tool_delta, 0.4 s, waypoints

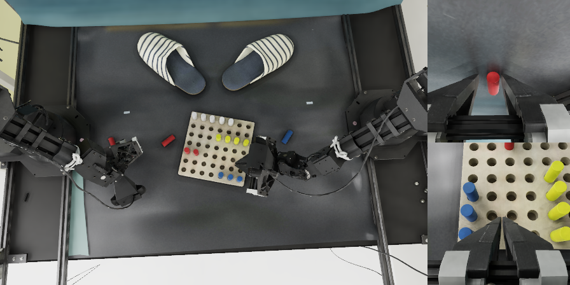R 65 836 126, -73 67 15, 20 0 98, 0. L -286 862 175, -21 87 46, -91 0 -42, 25. Camera 875, 0 98 22, 100 0 0

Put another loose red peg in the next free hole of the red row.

L497503503499499500493
